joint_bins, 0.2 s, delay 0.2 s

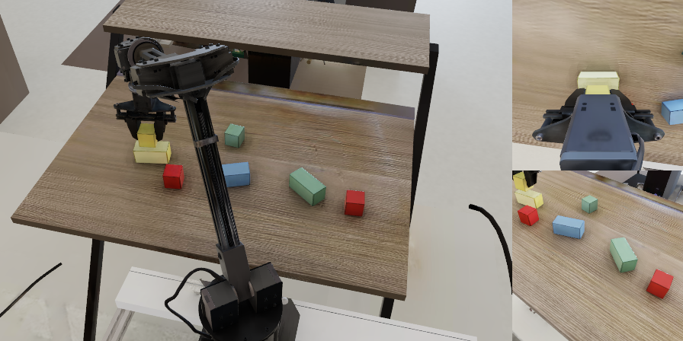R joints 38 27 -5 1 66 28, 307 243 64, 0 2 -100, 17 -99 -2, 29. Camera -321 -91 646, 69 16 -70, 22 -97 0

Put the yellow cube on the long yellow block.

128 130 130 128 125 128 93
